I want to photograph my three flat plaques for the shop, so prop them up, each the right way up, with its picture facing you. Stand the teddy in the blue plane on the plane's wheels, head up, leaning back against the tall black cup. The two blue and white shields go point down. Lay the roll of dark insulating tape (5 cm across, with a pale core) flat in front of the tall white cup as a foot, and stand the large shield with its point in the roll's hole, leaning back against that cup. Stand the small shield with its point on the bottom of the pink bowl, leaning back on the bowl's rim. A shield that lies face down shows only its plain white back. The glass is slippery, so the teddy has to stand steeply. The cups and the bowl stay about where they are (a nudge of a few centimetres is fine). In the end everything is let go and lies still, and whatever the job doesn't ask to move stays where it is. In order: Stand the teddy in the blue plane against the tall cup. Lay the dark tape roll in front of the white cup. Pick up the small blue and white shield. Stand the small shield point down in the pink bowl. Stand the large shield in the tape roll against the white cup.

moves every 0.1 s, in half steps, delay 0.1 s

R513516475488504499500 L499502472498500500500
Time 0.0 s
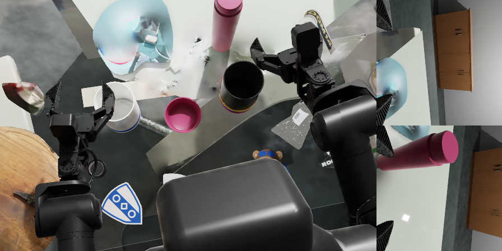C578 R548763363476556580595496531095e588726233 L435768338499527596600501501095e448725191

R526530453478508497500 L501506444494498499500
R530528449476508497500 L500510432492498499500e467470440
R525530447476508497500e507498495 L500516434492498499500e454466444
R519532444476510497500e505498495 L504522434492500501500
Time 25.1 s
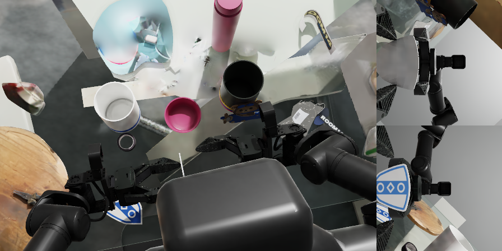C578 R497778282402500482487571569094e605717253 L498782278598499519513429430072e418719210

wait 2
R490500497500498498500
R481502492500496496500
R475500491500496496500
R477498493500496496500
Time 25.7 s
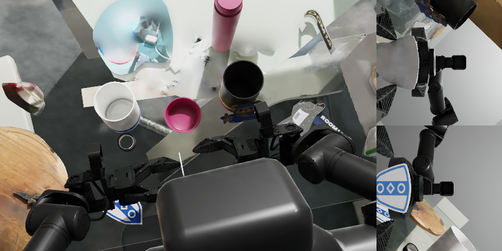C578 R494779281402502480488571569094e605717254 L498782278598499519513429430072e418719210

R484498496
R488498499
R486500496
R486500496
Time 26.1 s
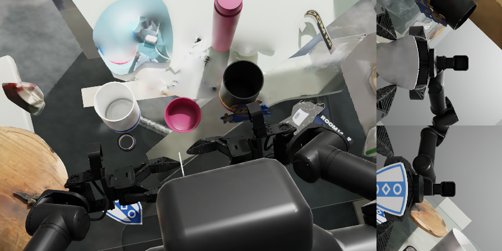C578 R491778280402503479488571569094e604717255 L498782278598499519513429430072e418719210

R488500497
R488500497
R492502499
hold
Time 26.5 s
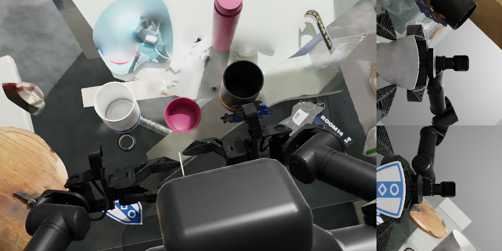C578 R488778279402503479488571569094e603718255 L498782278598499519513429430072e418719210

R500502500500500500493
R500502500500500500493
R500500500500500500481
R500500500500500500484
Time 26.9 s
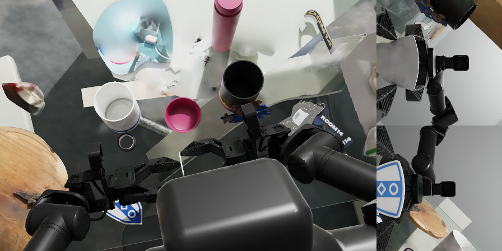C578 R488779279402503479488571569086e603718255 L498782278598499519513429430072e418719210

R500500498500500500489
R498498498500500500490
R498498498500500500490
R498498498500500500490
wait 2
R500500500 L498500500500500500518
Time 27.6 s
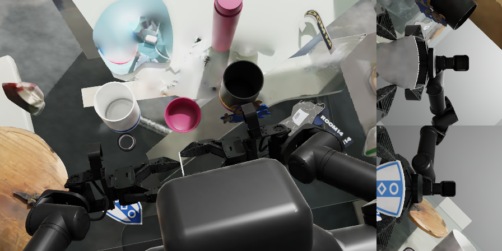C578 R488779280402504479488571569085e603718255 L498782278598499519513429430072e418719210

L498500500500500500518
R504500500 L496500500500500500515
R506500503 L494500499500500500507
R518502504 L484500498
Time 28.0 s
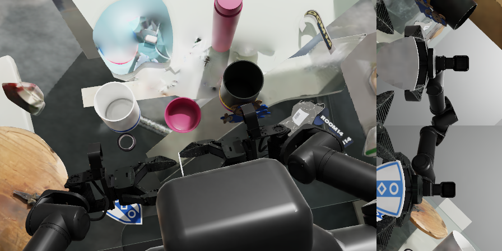C578 R488778279402503479487571569085e603717255 L498782278598499519513429430089e417719210

R527502507 L472500495
R515502538501510490490 L463502493
R499498570504520482490 L459502491
R496492568506518485490 L463502489
